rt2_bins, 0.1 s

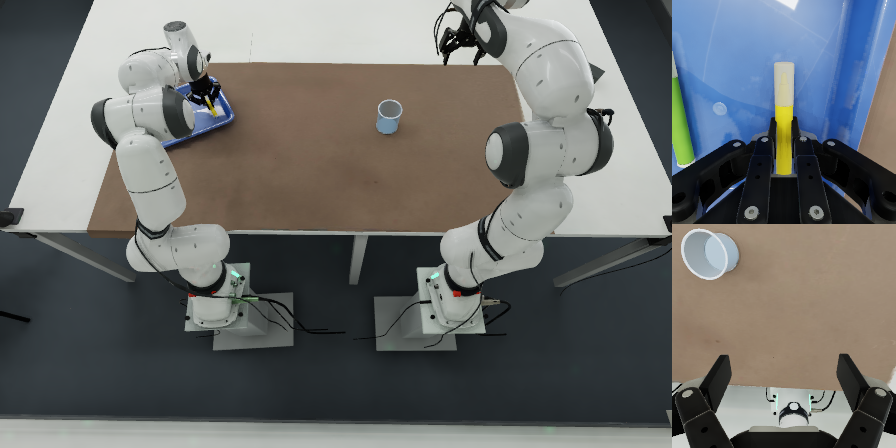R 540 -367 347, -6 3 -100, 3 -100 -3, 88. L 679 500 19, 0 0 -100, 52 -86 -1, 15. Camera -318 -5 1105, 41 0 -91, 0 -100 0

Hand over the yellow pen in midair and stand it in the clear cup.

0 128 135 127 129 127 129 2 128 128 129 128 128 128 254
